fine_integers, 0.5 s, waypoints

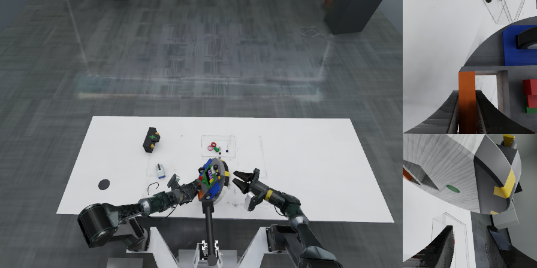R 205 -122 213, 57 79 -20, 46 -11 88, 30. L 189 38 118, 44 -63 -64, 39 -51 77, 13. Camera -110 8 1059, 53 2 -85, 1 -100 -2
20481,-12189,21303,12148,20160,19155,2994,18862,3838,11822,21681,7088,3024,1308

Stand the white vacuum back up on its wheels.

15463,-7664,21267,10025,22622,20213,3020,18757,1685,16529,18259,8167,2236,0
